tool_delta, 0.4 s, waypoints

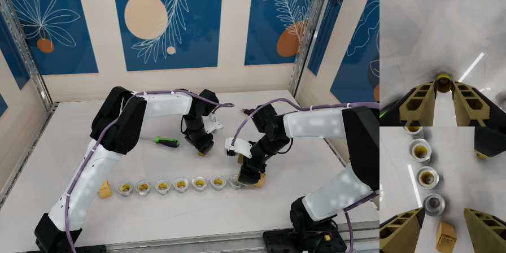R 158 621 535, -43 89 14, 18 -6 98, 67. L 41 653 659, 19 97 16, 64 0 -77, 26. Camera 676, 0 64 77, 100 0 0

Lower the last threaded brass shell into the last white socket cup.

R469532467480493540501 L511501472501506500496
